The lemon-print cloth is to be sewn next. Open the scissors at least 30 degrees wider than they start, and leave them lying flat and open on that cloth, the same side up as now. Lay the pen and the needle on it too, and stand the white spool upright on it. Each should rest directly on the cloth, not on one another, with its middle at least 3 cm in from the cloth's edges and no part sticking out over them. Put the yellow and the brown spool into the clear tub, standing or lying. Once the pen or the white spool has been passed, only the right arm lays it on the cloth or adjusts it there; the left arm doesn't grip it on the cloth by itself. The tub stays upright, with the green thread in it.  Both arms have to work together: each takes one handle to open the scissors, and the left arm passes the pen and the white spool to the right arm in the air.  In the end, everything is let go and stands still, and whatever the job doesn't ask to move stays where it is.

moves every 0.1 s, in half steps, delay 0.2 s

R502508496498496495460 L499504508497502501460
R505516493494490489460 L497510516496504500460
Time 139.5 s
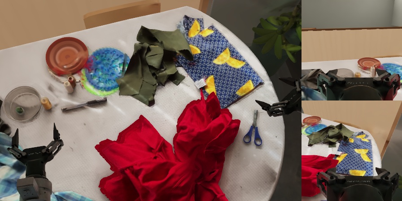C568 R583776372447559561574498567102e630738239 L414771343485525596599500515102e445766184

R506524492489482480460 L499512523493506501460e442496519
R508528491488478473460 L499514523488510502470e426492521
R508528491486476470464e554416558 L499514523482514506482
R509530489484476471477e550408562 L499514523479516504491
R511530489484476471491 L500512526479518504500
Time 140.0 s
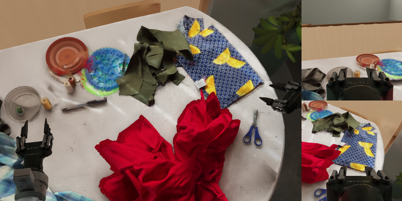C568 R583780371449571549564492577042e636730246 L414774348491533594600503509049e435764188

R510530487486476472500 L495510526479518504500e359446540
R510526491486478470500 L496514524477520503500e305396539
R510524491486476470500e516400581 L489518521475520509500
R510524491486476470500e509376591 L491520520475518509500
R514526493486476470500 L495520522475518507500e390382571
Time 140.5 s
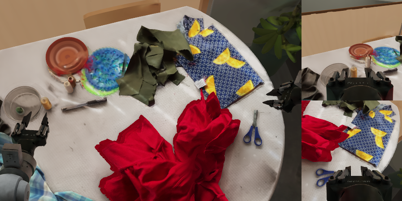C568 R585787368462589527541490591026e643709264 L414778354506553585599505489043e402748201

R517526492485476470500 L488518523477518508500
R512524492485476470500 L486518522477518508500
R495518502487476475500 L489520521475518507500e447386584
R490516502488478477500 L484516522475518507500e460386585
R497516501490480478500 L483514519477516508500
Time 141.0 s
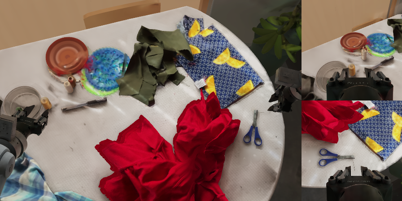C568 R589795365485599508518495598026e641704280 L415782360518570569595505470043e380721220

R496514500489480480500 L484512517477516508500
R496514500494488489500e485502531 L490512513476518505500e500406582
R495514502e497486516 L484508513478516506500
R509512499 L479508513482512507500
R504512500 L486510512484510506500e518452560
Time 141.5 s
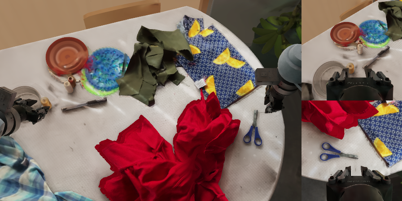C568 R588799364498600500504500600026e635712288 L414785363525583549589501454043e376698240

R503512499 L488506512490506504500
R501514498 L488504512495502502500
R499510497e500492506 L491506505
R501506498e500490506 L497502501e504482510
R504500502 Le503482508
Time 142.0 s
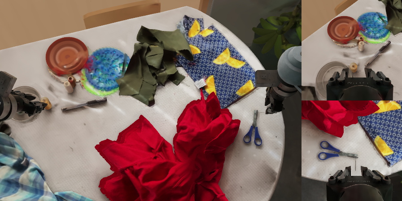C568 R588801364498600500504500600026e635711288 L412787365525588541586499450043e379690250

hold
hold
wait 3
R504504502500500500495
R507508503500500500495
R504512502498500499492
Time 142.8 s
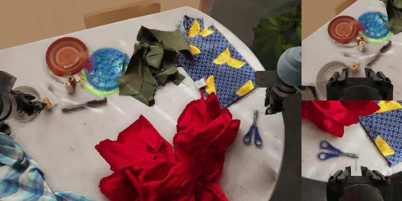C568 R589801364499600501505500600025e635710289 L412787365525588541586499449043e380688251

R501514498498500499494
R499512497e500492506
R501512498e502488505
R503512499
R502510501
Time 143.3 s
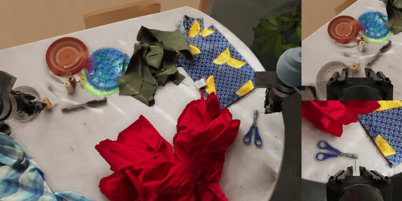C568 R589804365499600500505500600017e635710289 L412787365525588541586499449043e380688251

R500510500
R498510499
R499510497
R500512496
R502512496e500490504
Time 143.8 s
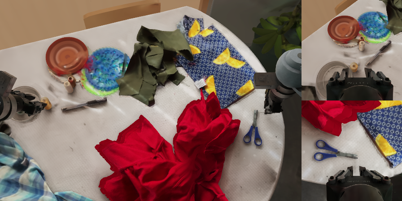C568 R589806365499600500505500600017e634710290 L412787365525588541586499449043e380688251

R500512496e500490504
R503510497
R500500500
hold
hold
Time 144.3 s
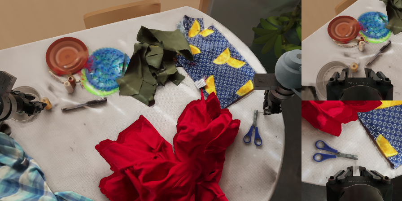C568 R589807365498600500505500600017e634709291 L412787365525588541586499449043e380688251

hold
R501502498
R500504500
R500504500500500500495
R500506500500500500495
R501506498500500500493
R501506498500500500494
R501506498500500500495
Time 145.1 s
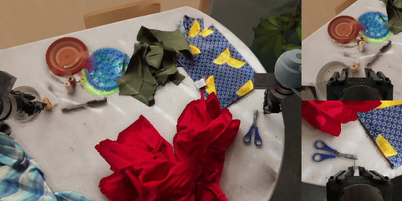C568 R589807365499600500505500600012e634709291 L412787365525588541586499449043e380688251

R500506496500500500495
R500506496500500500495e501490503
R501504498e501490503
R501504498
R501504498
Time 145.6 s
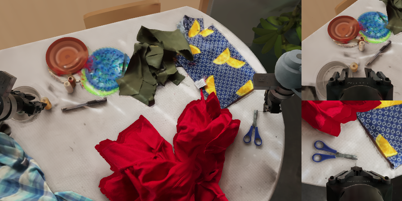C568 R589808366498600501505499600001e634708291 L412787365525588541586499449043e380688251

R501504498500500500506
R501504498
R501504498
R502504496
R499492497500500500490 L498512504
R498478499 L500524506
R494460504 L498532506
R490450513 L496532505e511488524
R484450517 L495526507e513480525
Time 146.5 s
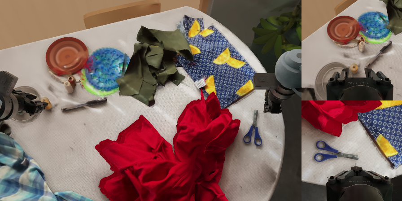C568 R589805365499600500506500600001e634707291 L413790367525588541586499449043e381689253

R481450518 L491520505
R480456516 L493516506
R483462515 L498516504
R490480509e498484510 L501518503e511488520
R493490506e501482509 L500516504e513484521
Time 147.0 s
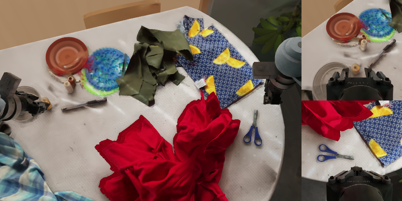C568 R586795368499600500506500600001e634705293 L413794368525588541586499449043e383687256

L496512505
R499496502 L496510505
L499508502500500500460
L498504499498500499460e508484512
L496502498498500499469e508478512
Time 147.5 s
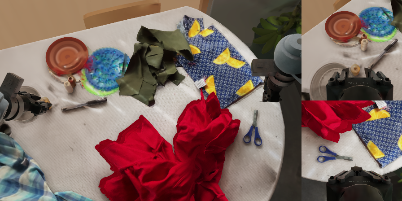C568 R585793369499600500505500600001e634703294 L414798369525588541586499449031e385686260

Re500484504 L494502498499500502476
Re500482506 L496502498499500502476
R504500502 L501500498500500500476
L503486499
L504470500e505460504
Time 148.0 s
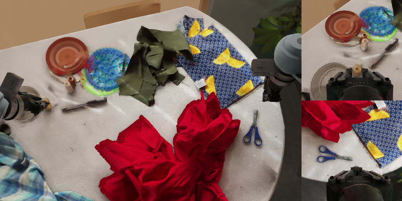C568 R585793369498600501505499600001e634701295 L413798369525588540586499449025e385683261

L504452502e504450502
L501450503
L500458500
Re500484504 L499468497
Re500482504 L500474500
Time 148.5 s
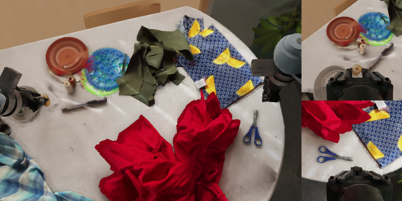C568 R585793369498600501505500600001e634701295 L414788369525588540586499449025e386676261

R504498500 L502480501e509466508
L500482500e513462510
L496484500
L497486501
L500484500
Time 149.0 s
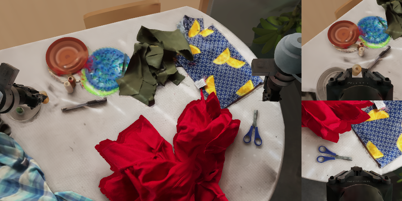C568 R585793369499600501505499600001e634699295 L414784369525588540586499449025e387670260

L500482500e510470507
L498488499e513470510
L496494500
Re498490504
Re498490504
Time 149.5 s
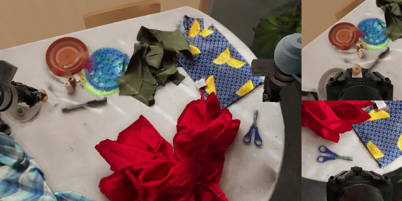C568 R585793369499600501505499600001e634699295 L414781369525588540586499449025e388666261

hold
hold
hold
hold
hold
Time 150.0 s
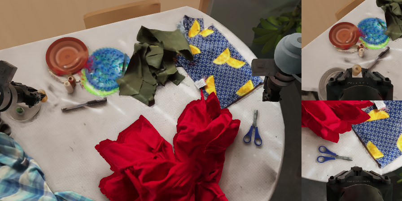C568 R585793369498600501505499600001e634698296 L414781369525588540586499449025e388666261

hold
hold
hold
R489492511 L492502499
R478486521 L484504496
R461482536 L474504494
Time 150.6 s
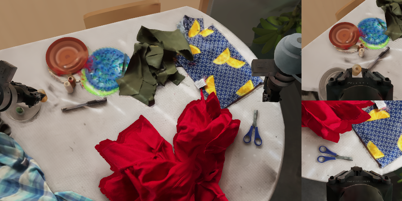C568 R584792369499600500505500600001e633698297 L414780369525588540586499449025e388665261

R451482544 L471506492e502490501
R444488550 L470506494e506490502
R446496551 L470504494
R447502549e449500554 L472504495
R447504549e446494555 L470504494
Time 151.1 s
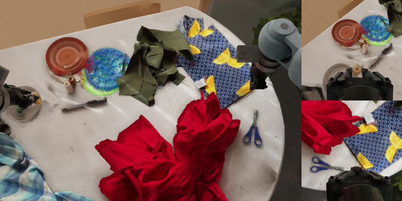C568 R572789380498600501505499600001e625701307 L408782367525588540586499449025e388664261

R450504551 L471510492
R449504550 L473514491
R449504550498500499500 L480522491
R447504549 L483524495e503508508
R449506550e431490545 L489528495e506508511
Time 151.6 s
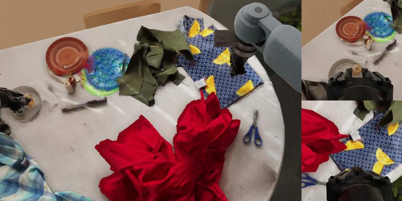C568 R558790391498600500505500600001e611701319 L402784366525588541586499449025e387666260

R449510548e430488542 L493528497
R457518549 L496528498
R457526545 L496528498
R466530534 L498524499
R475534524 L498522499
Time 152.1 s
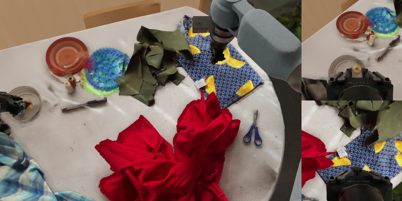C568 R545793404498600500504500600000e594701328 L401790366525588541586499449025e388668262

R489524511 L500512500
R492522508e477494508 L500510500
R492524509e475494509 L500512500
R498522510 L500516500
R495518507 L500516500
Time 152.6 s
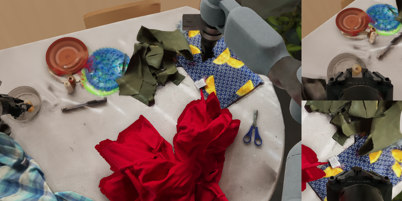C568 R540800407498600500505500600000e585703331 L401794365525588540586499449025e388670263

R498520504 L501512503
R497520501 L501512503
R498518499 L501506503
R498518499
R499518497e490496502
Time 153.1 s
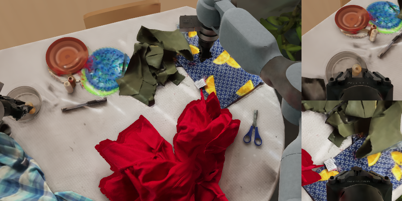C568 R539803409499600500505500600000e581704332 L401797365525588540586499449025e389672264

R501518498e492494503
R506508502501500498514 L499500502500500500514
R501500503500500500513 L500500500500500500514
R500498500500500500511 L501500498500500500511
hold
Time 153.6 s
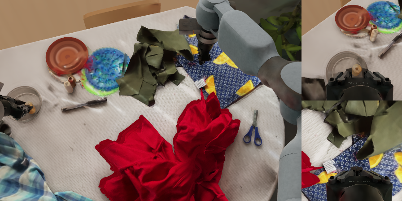C568 R539806409498600500505500600010e580704333 L401797366525588541586499449034e389672264

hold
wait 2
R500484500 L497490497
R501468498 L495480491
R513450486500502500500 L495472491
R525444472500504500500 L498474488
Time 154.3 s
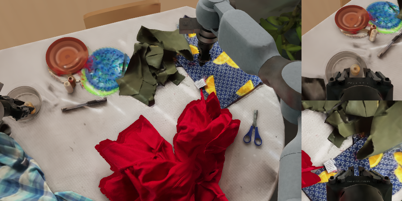C568 R539803408498600500505500600013e582702332 L400795365525588541586499449037e388671263

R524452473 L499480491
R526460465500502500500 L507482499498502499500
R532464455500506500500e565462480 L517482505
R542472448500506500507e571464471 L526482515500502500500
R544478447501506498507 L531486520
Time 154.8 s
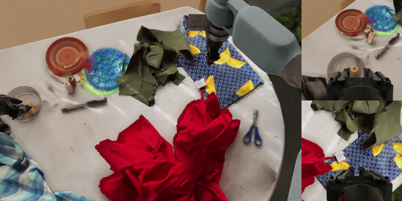C568 R545792401498600499510501600013e594695329 L401790364525588540586499449037e387668261

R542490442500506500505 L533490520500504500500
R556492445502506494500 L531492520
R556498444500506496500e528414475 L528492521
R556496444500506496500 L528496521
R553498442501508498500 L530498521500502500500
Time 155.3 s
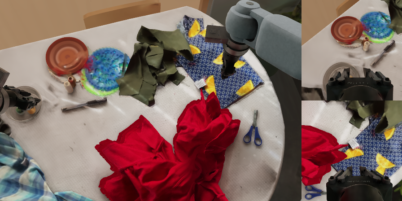C568 R556789387497600500517501598019e607677323 L409786369526588540585499447037e390666264

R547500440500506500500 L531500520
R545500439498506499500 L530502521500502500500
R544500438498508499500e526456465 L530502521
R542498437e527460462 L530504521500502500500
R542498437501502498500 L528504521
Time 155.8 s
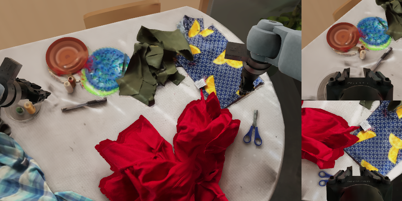C568 R569788372498600500525501597019e617664313 L417786375527588539584499445037e394667270

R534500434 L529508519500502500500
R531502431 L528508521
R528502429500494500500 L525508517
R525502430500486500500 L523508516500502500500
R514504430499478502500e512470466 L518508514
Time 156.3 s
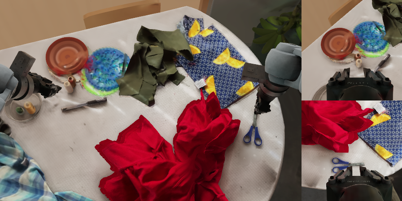C568 R579788356499600500525500597019e625658303 L425787380527588539583499444037e399669274

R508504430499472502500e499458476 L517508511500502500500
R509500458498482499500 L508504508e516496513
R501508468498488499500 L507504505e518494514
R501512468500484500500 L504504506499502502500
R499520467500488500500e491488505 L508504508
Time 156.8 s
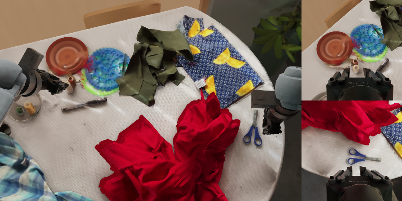C568 R581790343499600500509501600019e628654296 L428789382528588539582499443037e402670277

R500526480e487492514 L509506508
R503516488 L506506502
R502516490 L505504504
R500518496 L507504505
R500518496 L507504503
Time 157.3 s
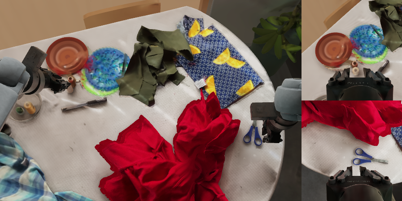C568 R582794338499600500503500600019e627653297 L430789383528588538582499442037e404670279

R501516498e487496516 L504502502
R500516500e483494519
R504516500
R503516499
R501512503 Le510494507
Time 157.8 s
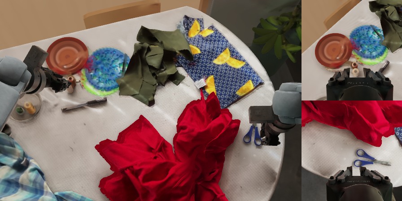C568 R581798337499600500503500600019e625653300 L430790384528588538582499442037e405671280

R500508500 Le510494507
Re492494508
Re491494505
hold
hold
